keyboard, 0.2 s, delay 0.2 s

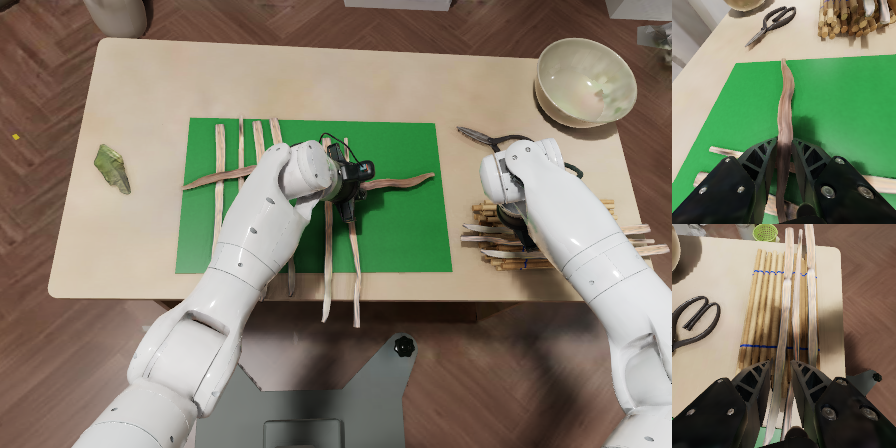R 418 808 317, 42 91 5, 13 0 -99, 22. L 120 854 409, 53 79 30, 22 21 -95, 15. Camera 890, 8 93 36, 100 -8 0

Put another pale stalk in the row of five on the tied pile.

R> a33 f1 s5 q11 x1 L> x15
